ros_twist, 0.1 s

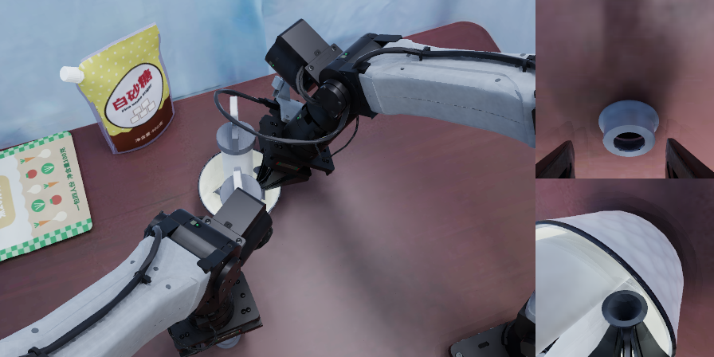R 323 -59 72, -5 58 -81, -28 -79 -55, 8. L 154 65 30, -19 1 -98, 3 -100 -2, 56. Camera 49 37 710, 39 -14 -91, -34 -94 0

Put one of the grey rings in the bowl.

right_twist: {linear: {x: 0.000, y: 0.000, z: 0.000}, angular: {x: 0.00, y: 0.00, z: 0.00}}
right_gripper: {position: 0.000}
left_twist: {linear: {x: 0.002, y: -0.003, z: 0.004}, angular: {x: 0.00, y: 0.00, z: 0.00}}
left_gripper: {position: 0.056}
